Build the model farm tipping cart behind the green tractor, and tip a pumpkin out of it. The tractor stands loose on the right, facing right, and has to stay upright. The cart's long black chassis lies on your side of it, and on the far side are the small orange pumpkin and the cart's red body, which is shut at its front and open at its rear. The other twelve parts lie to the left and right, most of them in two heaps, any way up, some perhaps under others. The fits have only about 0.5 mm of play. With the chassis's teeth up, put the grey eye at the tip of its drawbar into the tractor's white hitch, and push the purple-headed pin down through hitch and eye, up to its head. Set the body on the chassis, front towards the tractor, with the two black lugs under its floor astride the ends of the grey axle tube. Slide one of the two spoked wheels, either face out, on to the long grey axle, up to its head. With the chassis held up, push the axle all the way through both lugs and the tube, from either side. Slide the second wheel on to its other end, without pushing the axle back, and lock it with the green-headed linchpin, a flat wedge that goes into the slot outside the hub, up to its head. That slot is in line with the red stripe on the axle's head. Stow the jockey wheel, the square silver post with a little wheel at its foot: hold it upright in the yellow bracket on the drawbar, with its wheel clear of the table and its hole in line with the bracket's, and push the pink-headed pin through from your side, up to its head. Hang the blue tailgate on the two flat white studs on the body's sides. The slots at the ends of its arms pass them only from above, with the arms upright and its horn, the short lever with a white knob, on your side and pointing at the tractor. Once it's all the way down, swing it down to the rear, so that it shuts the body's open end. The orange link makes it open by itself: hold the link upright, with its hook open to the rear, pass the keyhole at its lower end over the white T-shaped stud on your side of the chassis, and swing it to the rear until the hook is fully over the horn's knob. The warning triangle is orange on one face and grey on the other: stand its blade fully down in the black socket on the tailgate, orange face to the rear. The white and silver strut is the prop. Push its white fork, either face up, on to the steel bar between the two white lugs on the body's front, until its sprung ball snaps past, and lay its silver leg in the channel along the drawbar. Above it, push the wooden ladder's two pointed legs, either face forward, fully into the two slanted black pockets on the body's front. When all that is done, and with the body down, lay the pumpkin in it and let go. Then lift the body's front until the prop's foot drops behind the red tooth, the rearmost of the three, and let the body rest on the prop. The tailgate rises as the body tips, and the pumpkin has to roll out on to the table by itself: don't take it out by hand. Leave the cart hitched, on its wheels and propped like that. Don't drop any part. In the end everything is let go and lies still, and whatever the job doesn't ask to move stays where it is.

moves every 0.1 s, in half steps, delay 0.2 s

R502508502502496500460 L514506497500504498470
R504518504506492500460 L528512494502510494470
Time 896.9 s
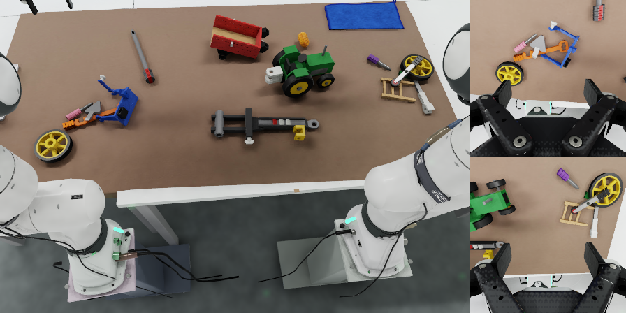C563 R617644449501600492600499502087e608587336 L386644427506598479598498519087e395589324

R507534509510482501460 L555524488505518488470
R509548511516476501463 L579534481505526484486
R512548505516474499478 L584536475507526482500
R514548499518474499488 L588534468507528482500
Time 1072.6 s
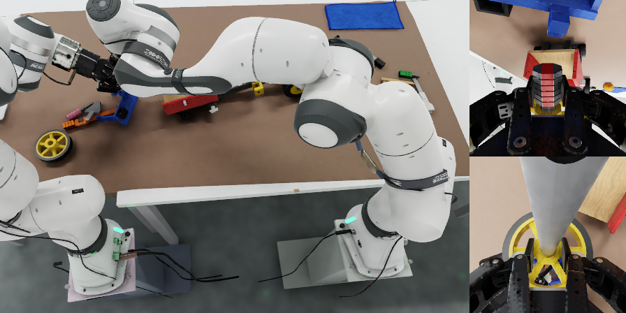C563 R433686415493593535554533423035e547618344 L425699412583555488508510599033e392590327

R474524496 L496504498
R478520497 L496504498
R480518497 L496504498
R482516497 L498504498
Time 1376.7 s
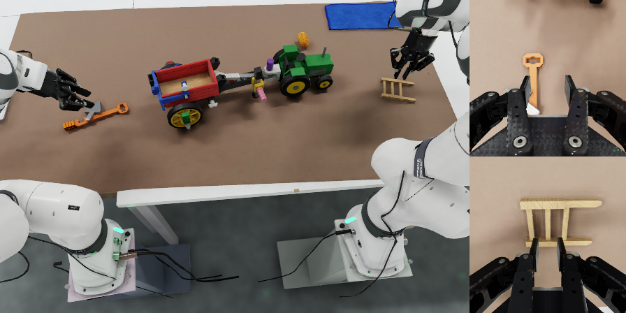C563 R641711432497598482598500482025e617589341 L393696396550584521540498408045e383593275

L407548484499502512500
L416540491501504512500e507484541
L422534495501504512500
L428530497499504512500
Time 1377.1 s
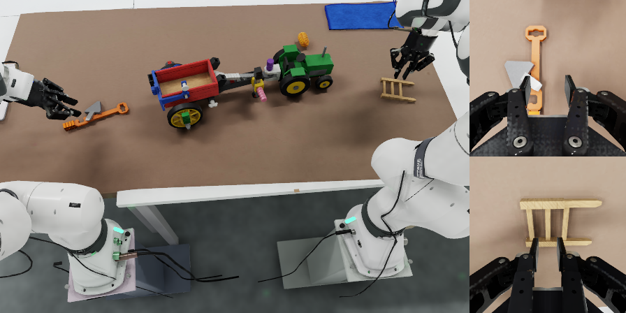C563 R641711432497598482598500482025e617589341 L380703392548585521542498409045e384592278

L438526500499504512500
L444522500501506512500
L450520501501506510500
L454518501501506510500
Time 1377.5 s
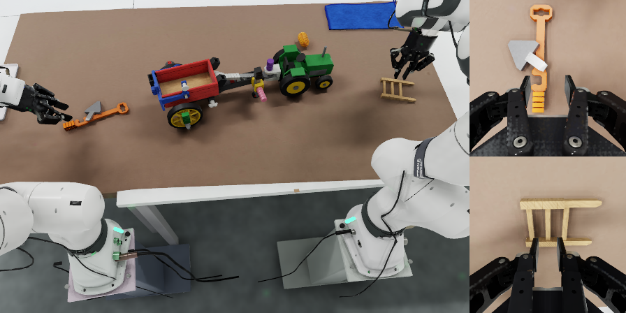C563 R641711432497598482598500482025e617589341 L373706391547586521544498410045e385591282

L462514502501506510500
L464512502501506510500
L466512500501506510500
L466512500501506510500
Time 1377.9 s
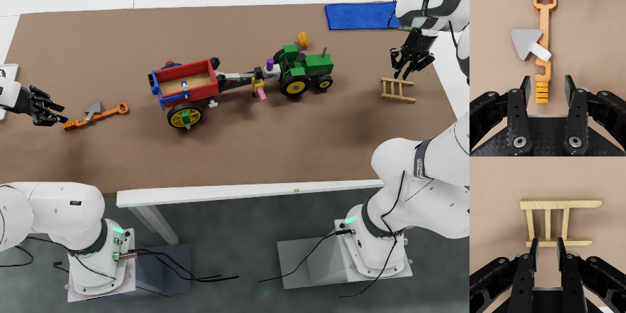C563 R641711432497598482598500482025e617589341 L369708391545587521544498410045e384590285

L464512500501506510500
L464512500501506508500
L468510500501508508500
L474510500501508508500
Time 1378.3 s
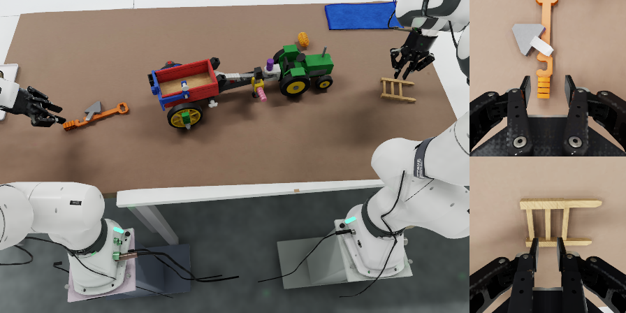C563 R641711432497598482598500482025e617589341 L368709391545587521545498411045e384590286

L478508501501508508500
L482506501501508508500
L482504503501508508500
L482504503501508508500
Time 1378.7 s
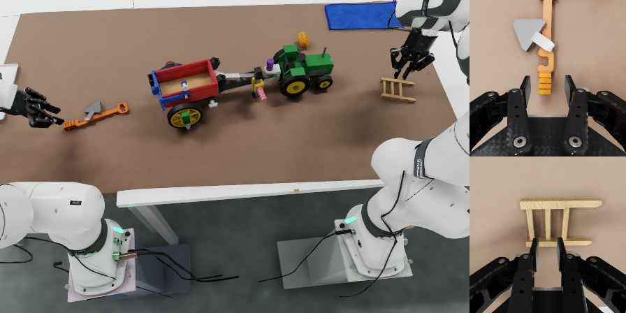C563 R641711432497598482598500482025e617589341 L366709391545587520545498411045e384590287

L484504503502506506500
L490504501
L494504500
hold
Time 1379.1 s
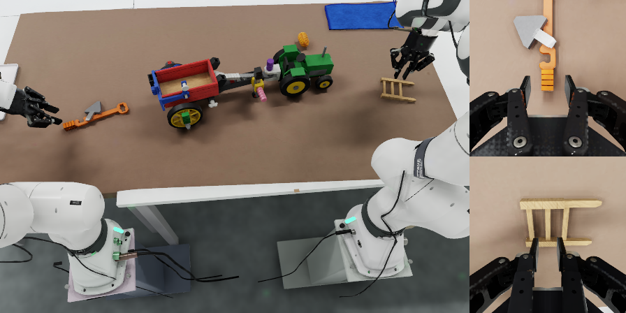C563 R641711432497598482598500482025e617589341 L364710391543588520542500409045e384590287

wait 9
L504504502
L506510502
L508524503
L512538503
L516552503
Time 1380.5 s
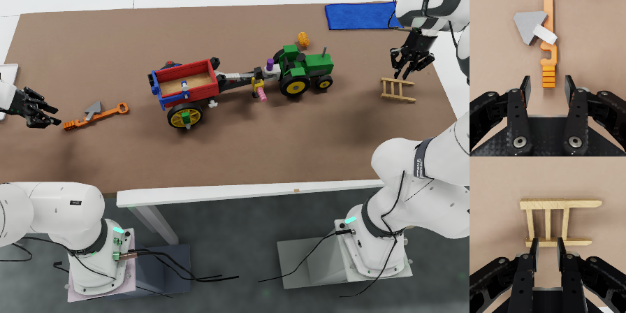C563 R641711432497598482598500482025e617589341 L363710391542589520542500409045e384589289

L520556505
L520548507
L520542507
L518536507
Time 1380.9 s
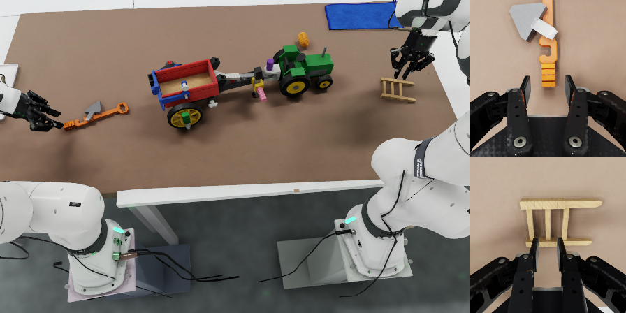C563 R641711432497598482598500482025e617589341 L364716391541589519541501409045e383589292

L518532507
L516524507
L516522507
L516524507502496496500
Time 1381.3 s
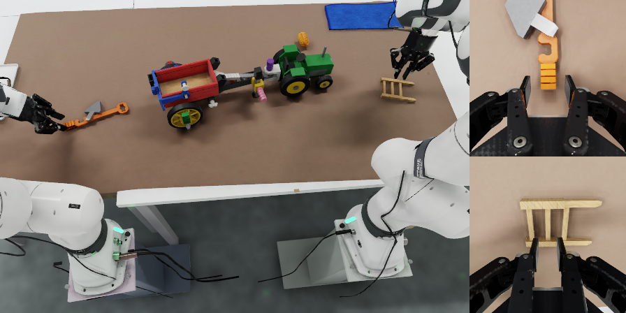C563 R641711432497598482598500482025e617589341 L364720391541589518540500408045e382588296

L516522507502496496500
L516522505
L516522503
L516518503
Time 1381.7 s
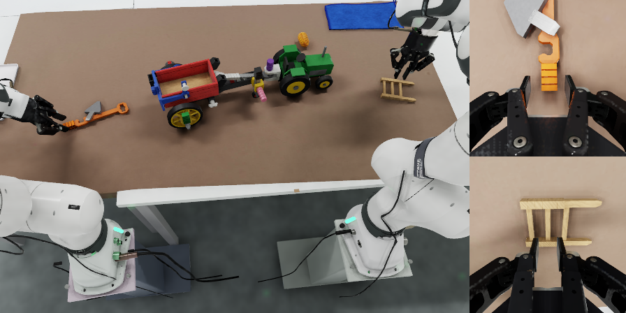C563 R641711432497598482598500482025e617589341 L365722391541589518540500409045e382588299

L516514503
L516512505
L516510505502496496500
L514510505502496496500
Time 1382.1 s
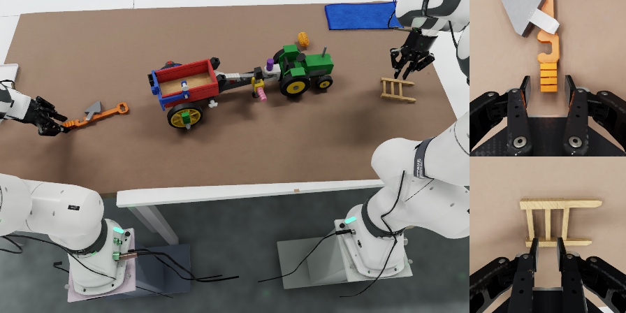C563 R641711432497598482598500482025e617589341 L365723391541589518540500409045e382588300

L514510503
L512510501
L508506501
L504502500
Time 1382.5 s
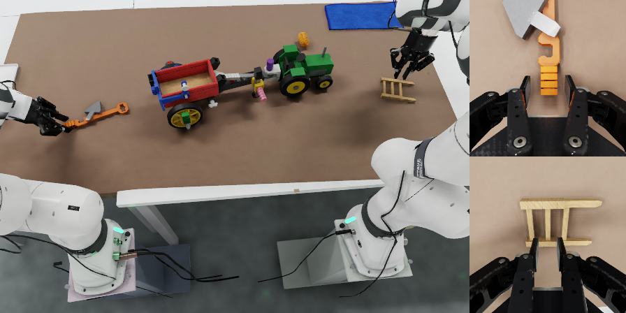C563 R641711432497598482598500482025e617589341 L366724392542589519541500409045e382588300

hold
hold
hold
L500498502500500500460
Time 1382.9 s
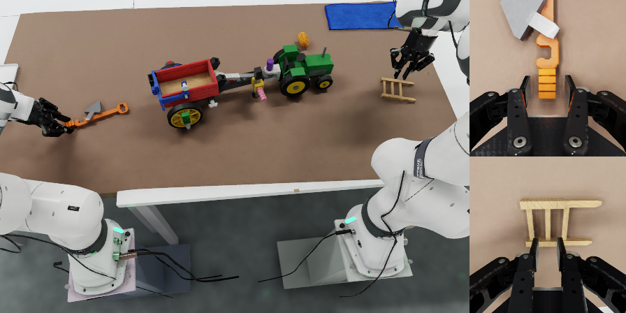C563 R641711432497598482598500482025e617589341 L367724392542589520542500409045e382588301

L500498502500500500460
L500498502500500500460
L500498502500500500471
L500498502500500500479
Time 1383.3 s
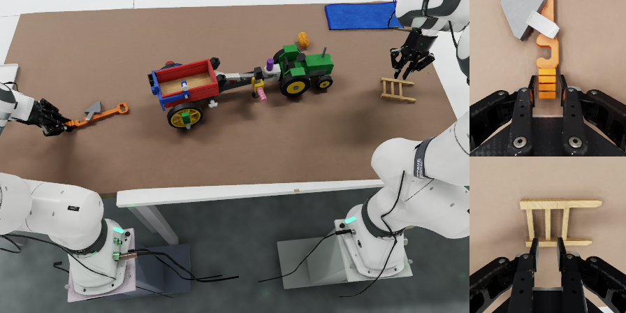C563 R641711432497598482598500482025e617589341 L367724392542589520542500409025e382588301

L500498502500500500479
L500498502500500500479
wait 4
L500498498
L500498496
L503498488
L505498480
L510496471
L512496463
L515496453
L517494447
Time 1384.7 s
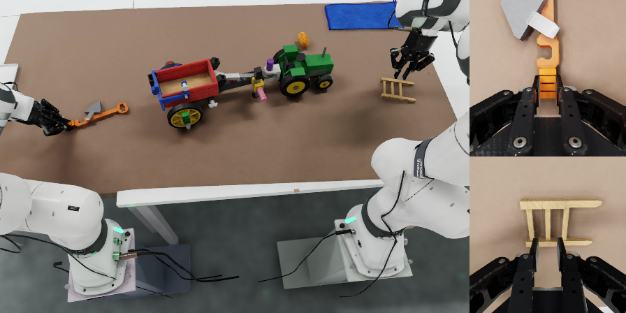C563 R641711432497598482598500482025e617589341 L367724392542588520542500409021e382588300

L517484447
L517474449
L519452459
L518430469
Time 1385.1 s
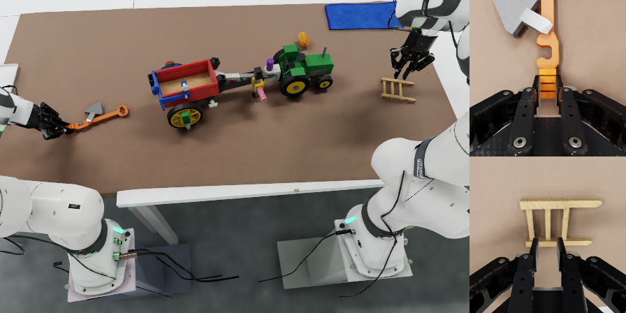C563 R641711432497598482598500482025e617589341 L367724387542589519541500409021e383589295

L529406478494494498490
L539392482486490497490
L559380484476482498490
L569374488466478500490
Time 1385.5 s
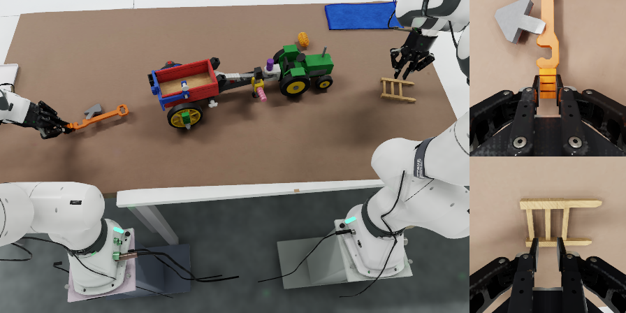C563 R641711432497598482598500482025e617589341 L370717386544588518542498409021e385589288

L575372487458476503490
L575376487454474505490
L571380485451472507490
L567382486451472509490
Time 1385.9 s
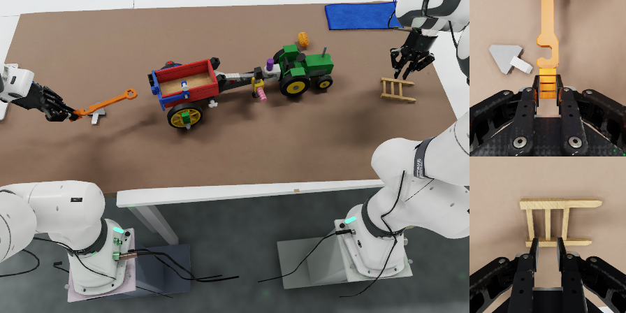C563 R641711432497598482598500482025e617589341 L384700387547588509549483415021e390591278

L569382488451472509490
L575380493451470509490
L580380497451470509490
L582382501451470511490
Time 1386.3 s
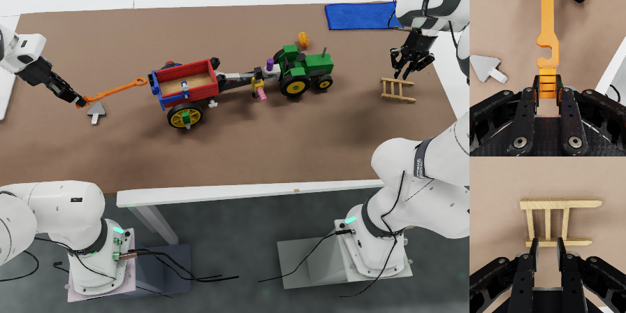C563 R641711432497598482598500482025e617589341 L396683386545589494559465427021e393591278

L582386505449470513490
L580388509449472513490
L579390513447472515490
L579390515447472517490
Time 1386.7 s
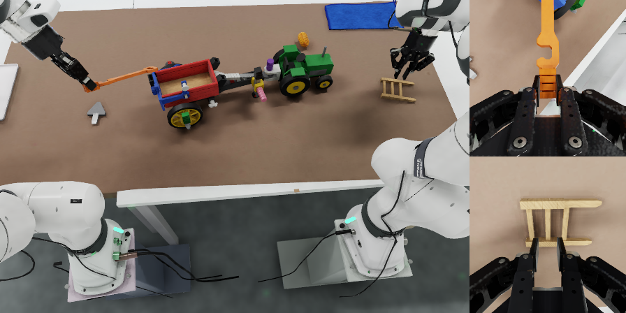C563 R641711432497598482598500482025e617589341 L410664386544588481569454444021e395590281

L579390517447472519490
L577388517447472521490
L571394517451474521490
L565398516454476523490
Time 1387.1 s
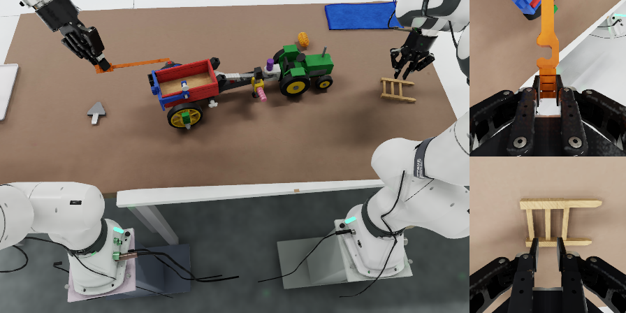C563 R641711432497598482598500482025e617589341 L426646386542583464578447467021e396588293

L551414515461480521490
L539426513465482520490
L527442510471486518490
L519454509475486516490
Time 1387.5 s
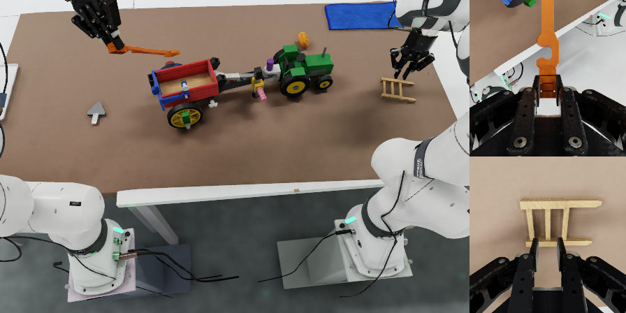C563 R641711432497598482598500482025e617589341 L436634388540579454583447481021e397587303

L512464507479488515490
L508468505481488513490
L504474502485490513490
L502476500487490511490
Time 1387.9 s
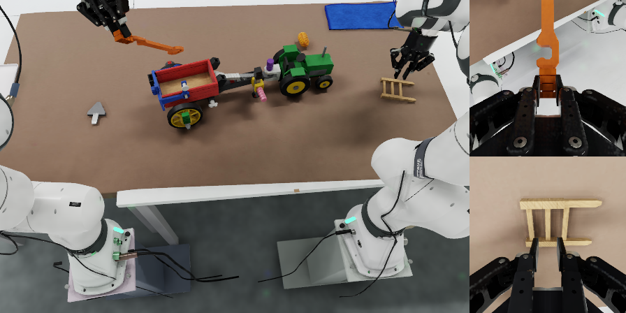C563 R641711432497598482598500482025e617589341 L441628389539577449586449489021e398587310

L498482500489492511490
L494488498489492509490
L492492497489494509490
L492494497491494509490
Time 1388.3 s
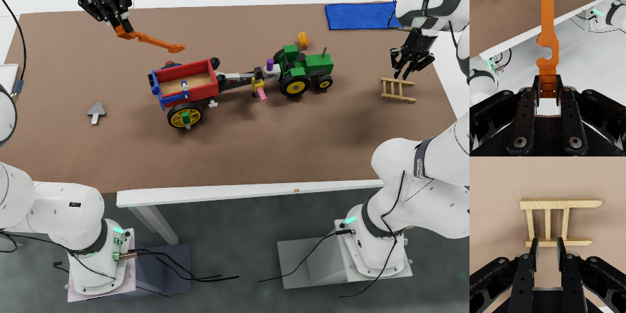C563 R641711432497598482598500482025e617589341 L443625389538576447587451492021e398587313

L492494499491494509490
L492494499491494509490
L492496499493494508490
L492498501496496506490
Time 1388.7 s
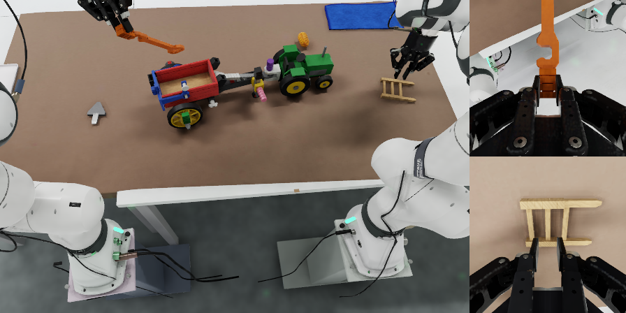C563 R641711432497598482598500482025e617589341 L443625389538575446587451493021e398587314

L494500502
L494500500
L494502500
L494502500
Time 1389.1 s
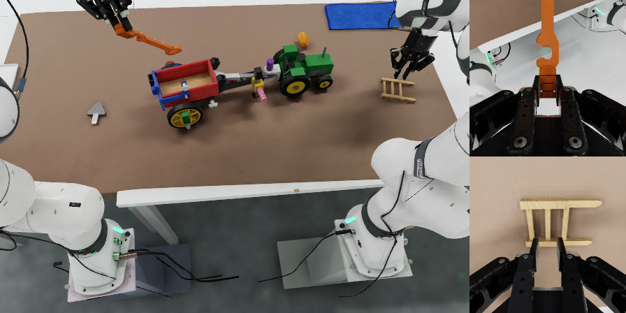C563 R641711432497598482598500482025e617589341 L443624389537575445588453496021e398587315

L494502500
L494502500
L494502500
L494502498
L496502498
L496502498
L498502498
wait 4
L514500499498500500490
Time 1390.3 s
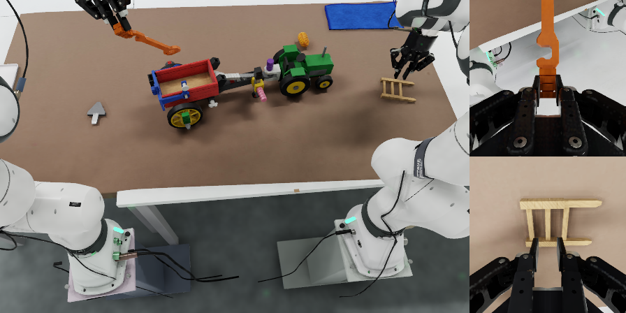C563 R641711432497598482598500482025e617589341 L442624389537575445589454497021e398587315

L528500500496498502490
L558500504490494505490
L584500507483492509490
L589498512481490509490
L605498519478490507490
L611498525476488506490
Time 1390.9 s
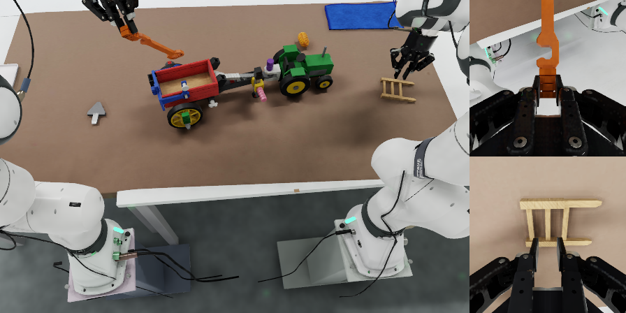C563 R641711432497598482598500482025e617589341 L447625388534575443591458499021e399588316

L614498527476486506490
L616504528476486506490
L619510526476486506490
L613512523476486506490
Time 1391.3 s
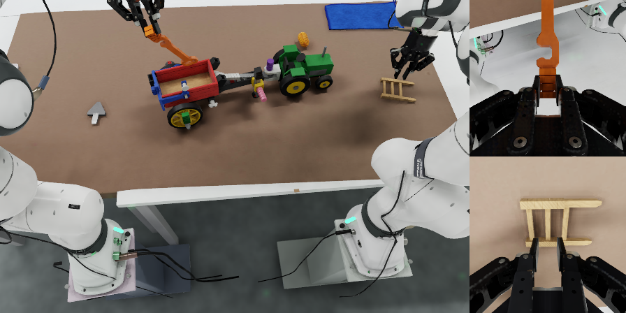C563 R641711432497598482598500482025e617589341 L461626389531571437594466507021e402589325

L605528521475486508490
L599542520473486510490
L589548520475486508490
L577562517475488508490
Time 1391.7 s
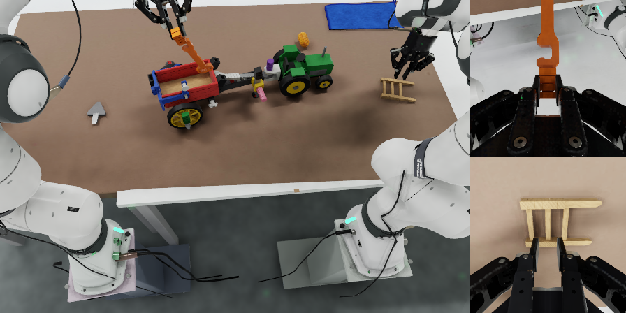C563 R641711432497598482598500482025e617589341 L472630390529567432595472513021e405592332

L567570514475486508490
L557574512475486510490
L550582507475486510490
L544588503473486512490
